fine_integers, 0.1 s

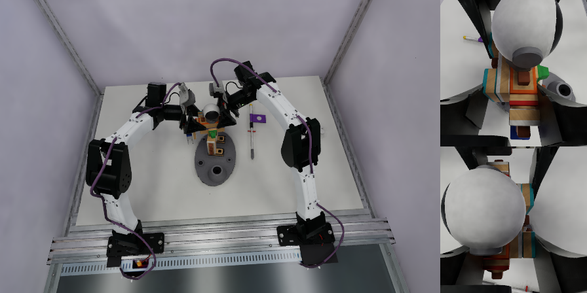R 410 -10 179, -10 85 -52, 99 9 -4, 63. L 405 47 179, 8 -96 -27, -99 -9 4, 63. Camera -179 4 974, 50 -2 -86, -6 -100 -1
41012,-1041,17918,-15257,-16328,-8062,6311,40477,4737,17919,15006,-13220,10884,6300

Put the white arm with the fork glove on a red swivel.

40256,-1347,18087,-15184,-16295,-7714,8384,40683,4837,17688,15168,-13199,10890,2244
